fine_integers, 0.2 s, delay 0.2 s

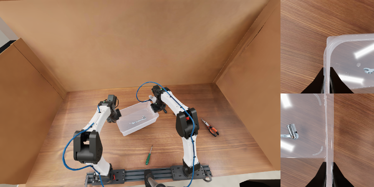R 401 -96 99, 0 14 -99, 38 -92 -13, 8. L 349 216 114, 16 1 -99, 38 -92 5, 7. Camera -48 27 900, 63 -1 -78, -5 -100 -3
40105,-9588,9940,-29478,-5808,-458,815,34899,21587,11435,30481,6051,2401,698

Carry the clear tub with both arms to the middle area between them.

40117,-11786,9162,-29755,-6500,-858,0,34183,19842,10132,30408,6721,2457,0
